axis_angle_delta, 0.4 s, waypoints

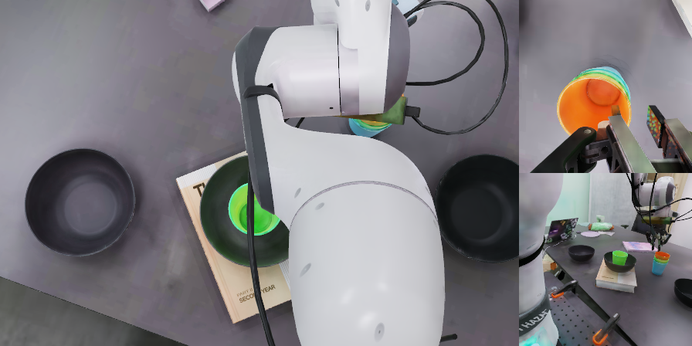R 687 37 144, -1 -15 -99, -6 99 -15, 31. Camera 335 88 1061, 21 5 -98, 25 -97 0

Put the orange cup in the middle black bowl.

position: 0.5 -0.3 -1.7; rotation: 0.41 -0.76 0.51 1.1; gripper: 3.1
